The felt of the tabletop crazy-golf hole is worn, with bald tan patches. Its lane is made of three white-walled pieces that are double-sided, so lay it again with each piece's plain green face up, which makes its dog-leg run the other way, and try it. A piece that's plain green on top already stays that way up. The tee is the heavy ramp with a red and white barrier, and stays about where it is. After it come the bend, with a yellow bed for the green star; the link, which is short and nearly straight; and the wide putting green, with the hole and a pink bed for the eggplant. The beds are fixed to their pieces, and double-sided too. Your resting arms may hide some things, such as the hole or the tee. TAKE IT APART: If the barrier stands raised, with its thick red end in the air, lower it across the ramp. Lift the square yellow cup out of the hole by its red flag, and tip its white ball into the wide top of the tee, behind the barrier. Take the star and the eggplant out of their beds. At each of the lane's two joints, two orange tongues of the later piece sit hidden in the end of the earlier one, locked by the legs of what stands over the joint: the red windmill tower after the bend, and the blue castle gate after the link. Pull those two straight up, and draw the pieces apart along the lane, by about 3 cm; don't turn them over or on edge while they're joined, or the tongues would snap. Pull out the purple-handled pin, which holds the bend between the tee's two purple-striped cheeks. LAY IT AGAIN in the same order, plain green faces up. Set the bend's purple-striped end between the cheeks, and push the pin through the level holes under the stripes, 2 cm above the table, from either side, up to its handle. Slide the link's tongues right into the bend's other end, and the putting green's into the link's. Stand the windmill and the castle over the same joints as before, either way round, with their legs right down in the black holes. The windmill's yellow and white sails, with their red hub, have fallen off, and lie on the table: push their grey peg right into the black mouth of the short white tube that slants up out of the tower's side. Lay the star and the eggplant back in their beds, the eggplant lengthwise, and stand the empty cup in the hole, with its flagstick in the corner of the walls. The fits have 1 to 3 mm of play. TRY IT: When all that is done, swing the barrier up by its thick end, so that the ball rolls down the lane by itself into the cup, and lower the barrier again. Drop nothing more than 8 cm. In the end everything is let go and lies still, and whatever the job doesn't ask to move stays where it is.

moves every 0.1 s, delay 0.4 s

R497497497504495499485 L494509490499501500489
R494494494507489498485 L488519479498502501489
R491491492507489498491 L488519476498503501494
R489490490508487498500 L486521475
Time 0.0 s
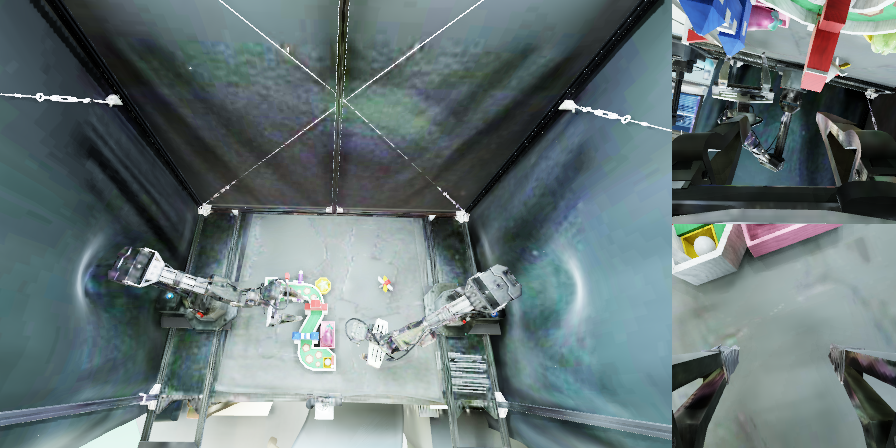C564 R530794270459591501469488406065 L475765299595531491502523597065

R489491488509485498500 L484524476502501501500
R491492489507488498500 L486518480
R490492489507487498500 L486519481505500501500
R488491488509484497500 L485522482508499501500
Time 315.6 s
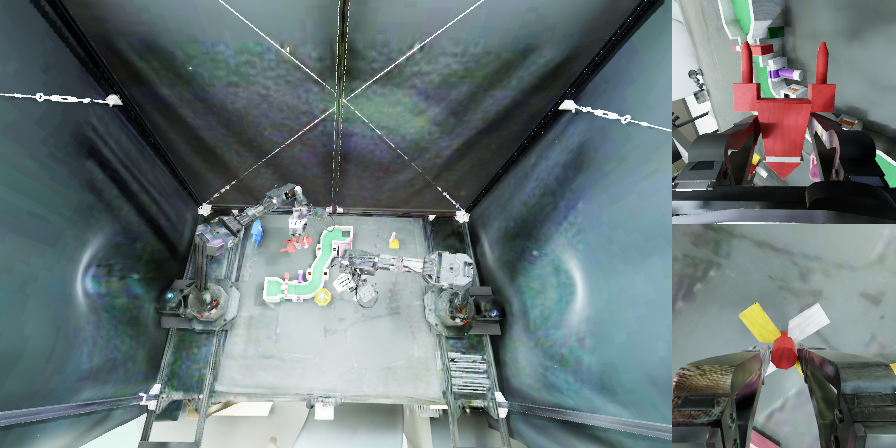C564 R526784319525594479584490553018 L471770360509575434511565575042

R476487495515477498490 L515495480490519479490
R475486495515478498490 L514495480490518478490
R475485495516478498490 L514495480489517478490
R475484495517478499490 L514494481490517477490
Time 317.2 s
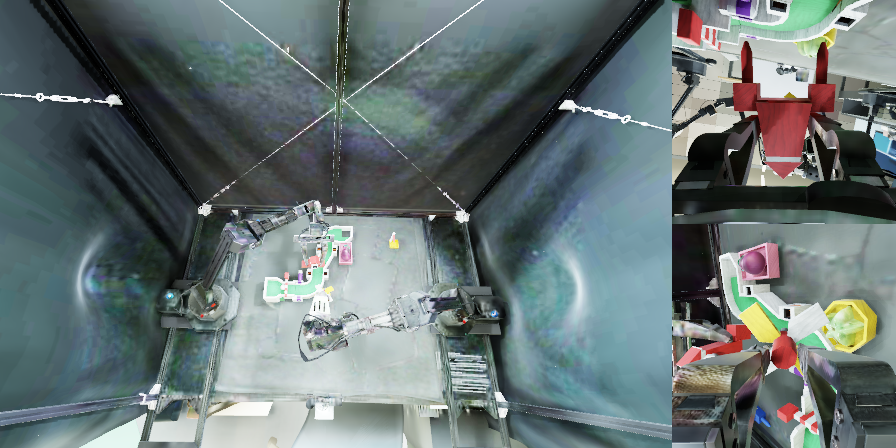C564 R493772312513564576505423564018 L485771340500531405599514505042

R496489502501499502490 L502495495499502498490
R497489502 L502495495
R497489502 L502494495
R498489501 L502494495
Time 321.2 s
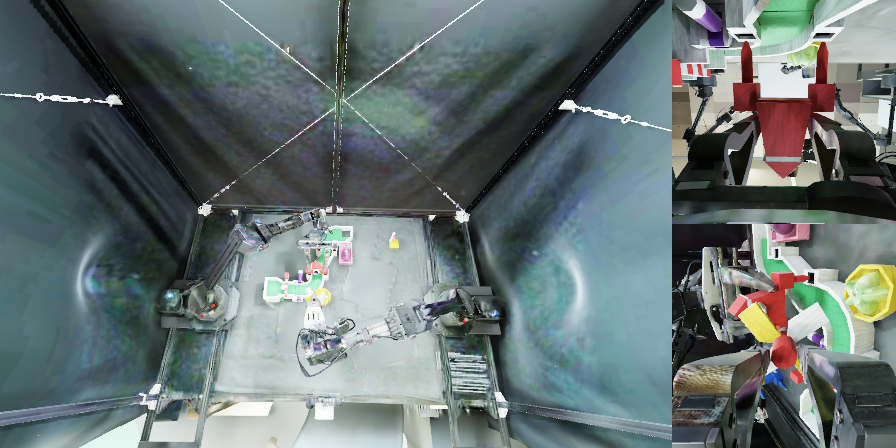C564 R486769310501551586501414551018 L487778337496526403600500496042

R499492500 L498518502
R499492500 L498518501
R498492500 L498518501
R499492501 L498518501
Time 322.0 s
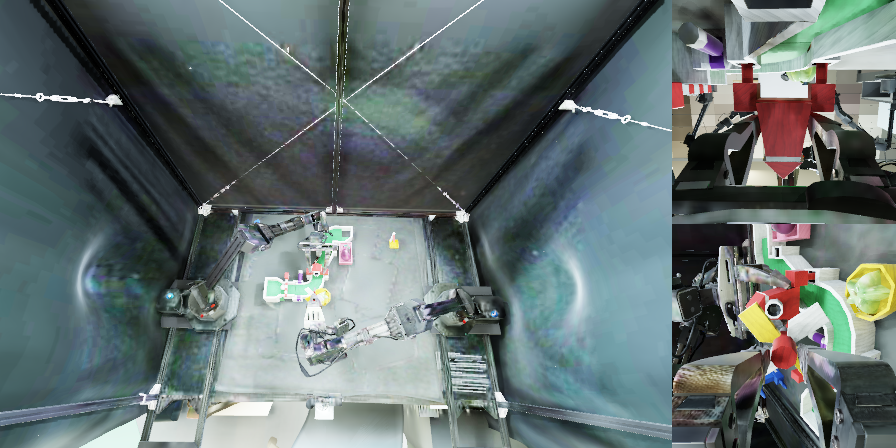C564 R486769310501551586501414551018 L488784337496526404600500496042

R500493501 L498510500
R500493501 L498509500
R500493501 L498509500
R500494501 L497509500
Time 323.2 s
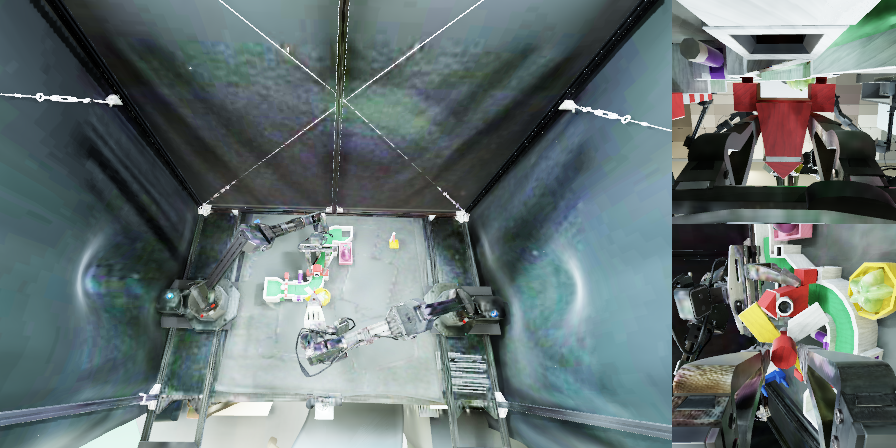C564 R486767310501551586502414551018 L488786337496526404600500496042

L498509500
L498509500
L498509500
L497509500
L497510501
L497507500
L498506499
L498506500
L498506500
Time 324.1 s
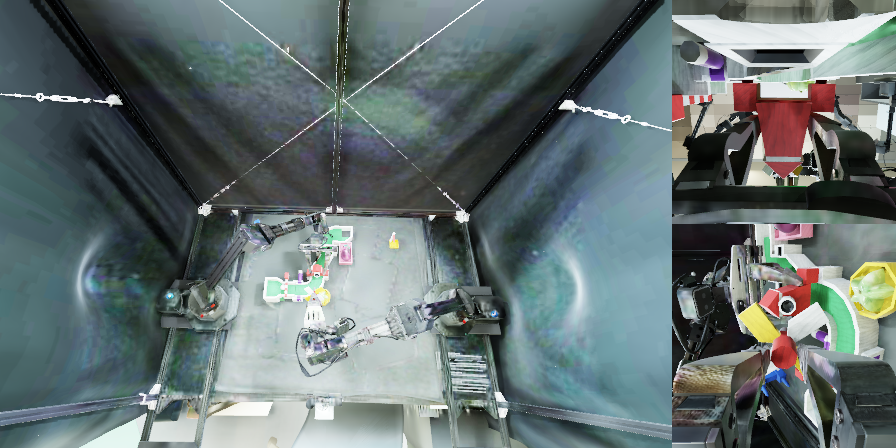C564 R486767310501551586502414551018 L488787337496526403600500496042

L497505500
L498505500
R502506510 L498506500
R504511517501501500490 L498506500
R504511517 L497505500
R505512518 L498505500
R504513516 L498505500
R503511512 L498506500
R503510511 L497505500
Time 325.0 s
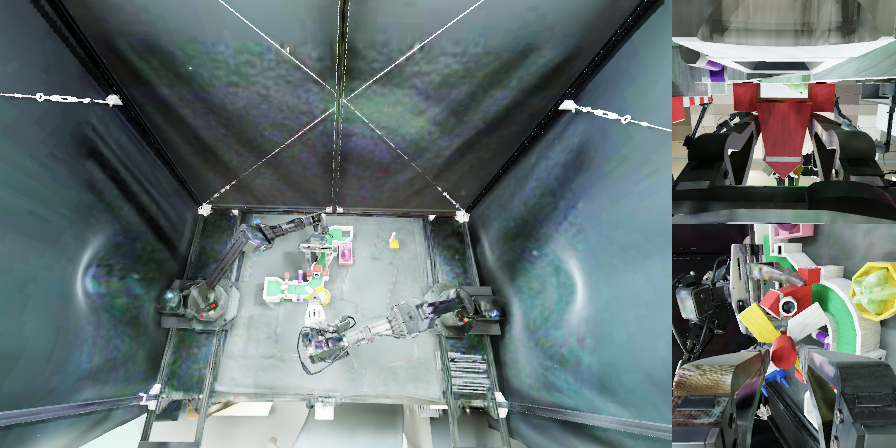C564 R486768312500551586502414551018 L488787337496526403600501496042

R503508511 L498505500
R502508511 L498505500
R502507511 L498505500
R502508511 L498505500
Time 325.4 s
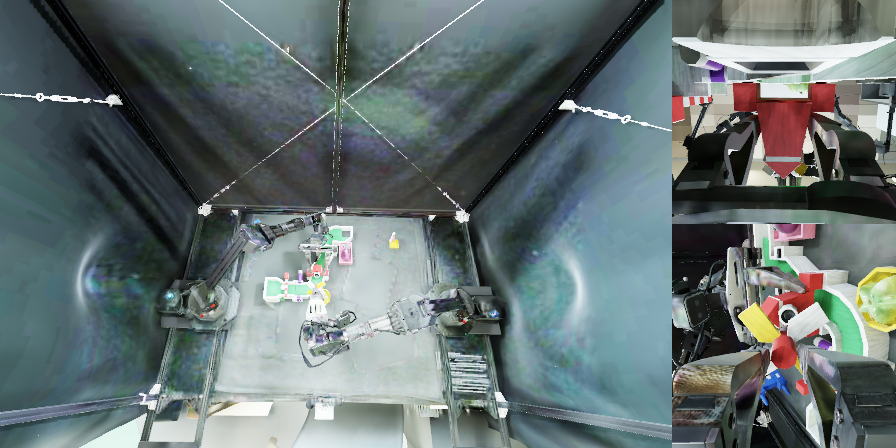C564 R487771316500550586502414550018 L488787337496526403600501496042

R502506511 L498505500
R502506510 L497505500
R502505507 L498505500
R502504504 L498505500
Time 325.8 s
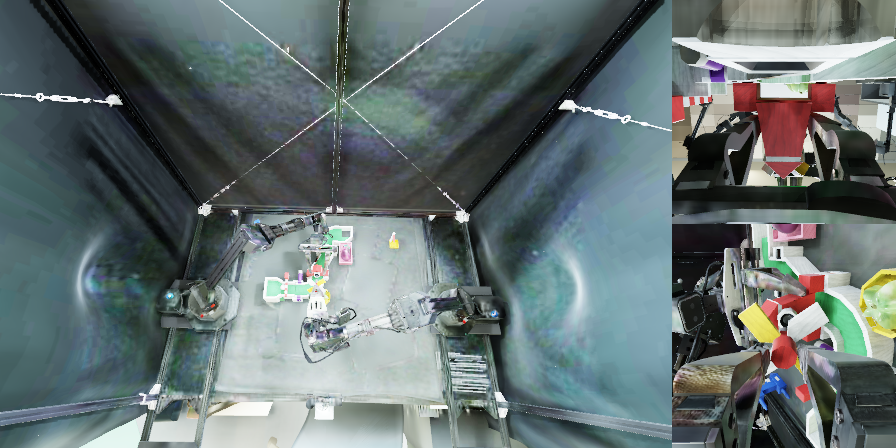C564 R487773319500551586502414551018 L488787337496526403600501496042

R502503503 L498505500
R502503503 L498505500
R502504503 L497505500
R502502503 L498505500
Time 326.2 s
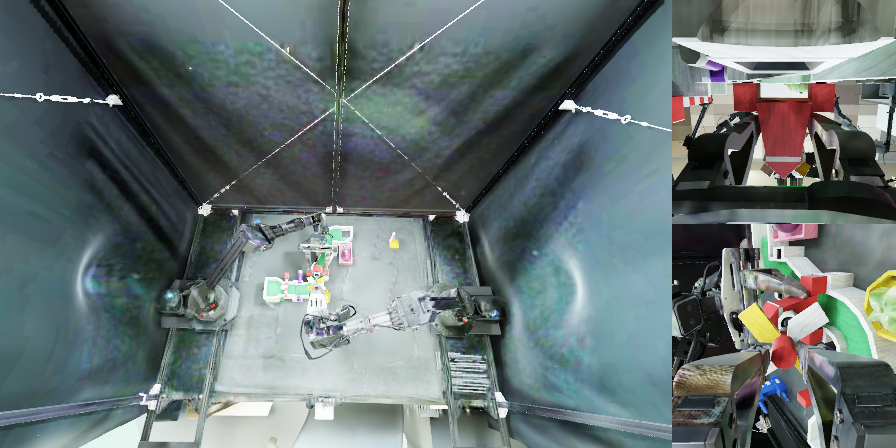C564 R488774321500551586502414551018 L488787337496526403600501496042

R502503503 L497505500
R501502503 L497505500
R501501503 L498505500
R501502502 L498506500
R501502502 L497505500
L497505500
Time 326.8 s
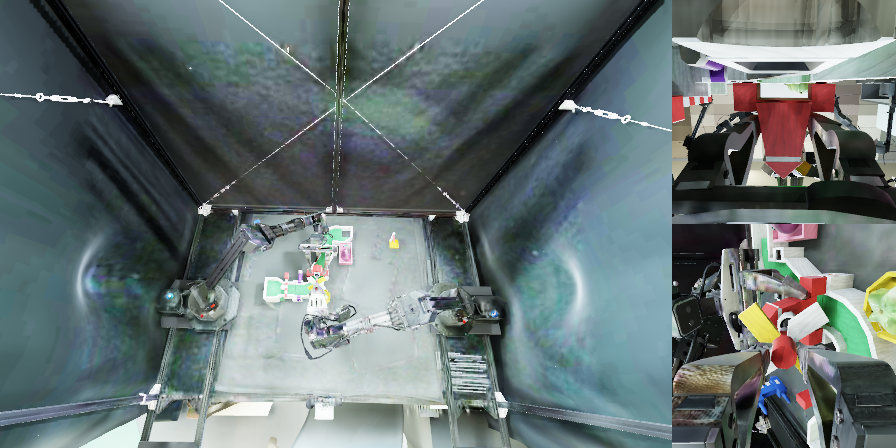C564 R488774321501550586503414550018 L488787337496526403600501496042

R501502501 L498505500
L498506500
L498505500
L498505500
L497505500
L498505500
L498505499
L498505500
L498505500
L498505500
L498506500
L498505499
L498506500
R499503498501500499490 L497505500
R498506497 L497505500
R497508495501499498490 L498505499
R497509497 L498505500
R497508501 L497505500
R497508503 L498505500
R498509505 L498505500
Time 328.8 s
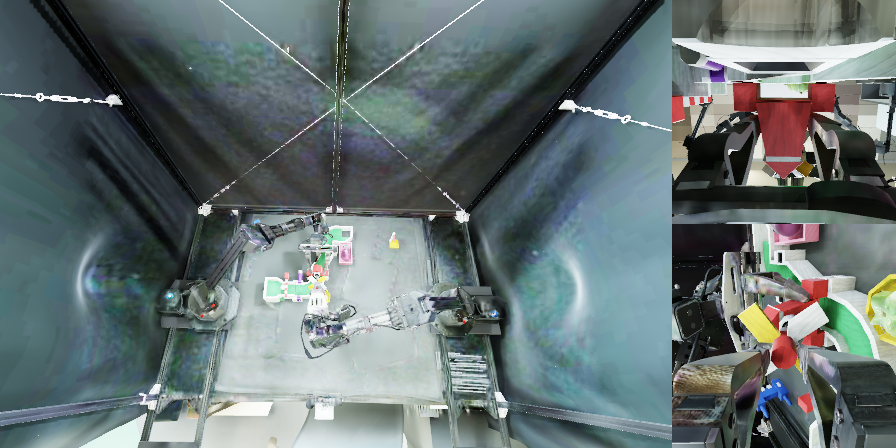C564 R488775322502550587503413550018 L488787337496526403600501496042

R499509506 L498505500
R500510507 L497505500
R500510507 L498505500
R500509507 L498505500
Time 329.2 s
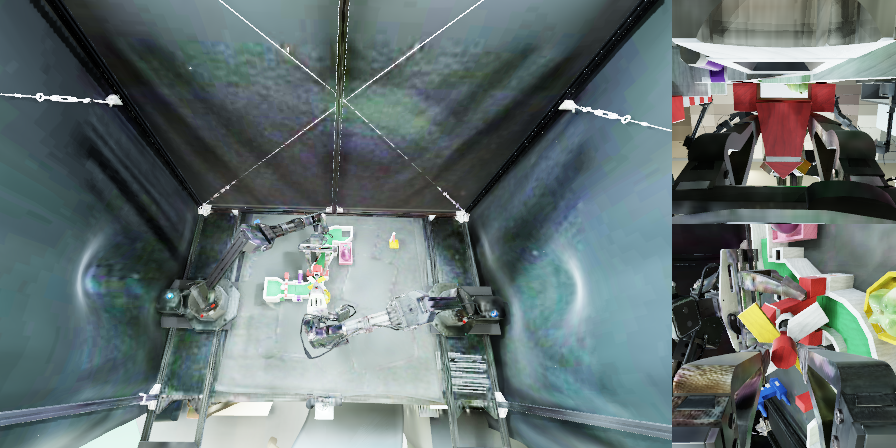C564 R488776322501550587502413550018 L488787337496526403600501496042

R500509507 L498505499
R499508506 L498505500
R499506506 L498505500
R500506508 L498505500
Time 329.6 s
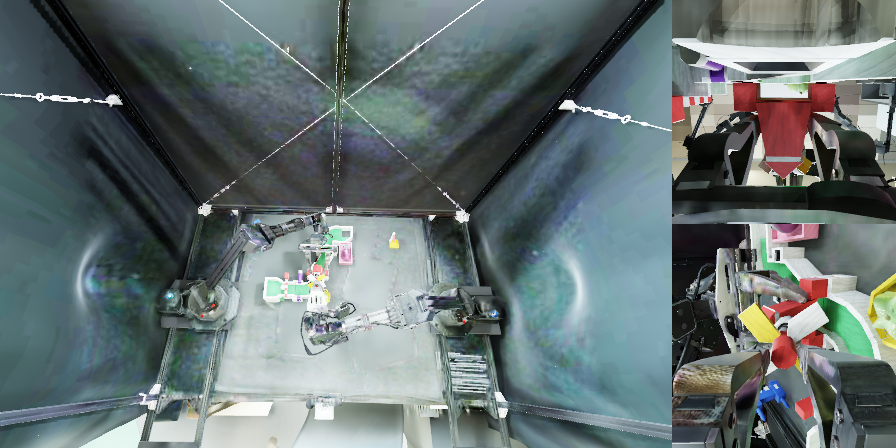C564 R488777325501550587502413550018 L488787337496526403600501496042

R500505509 L497505500
R500504509 L498505500
R500504507 L497505500
R500502505 L497505500
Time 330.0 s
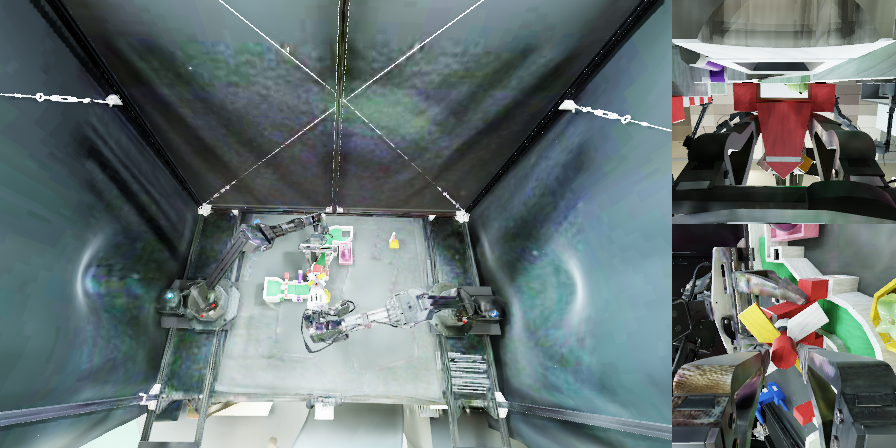C564 R488779327501550587501413550018 L488787337496526403600501496042

R500501503 L497505500
R500500502 L498505500
R500501503 L497505500
R500501502 L498505500
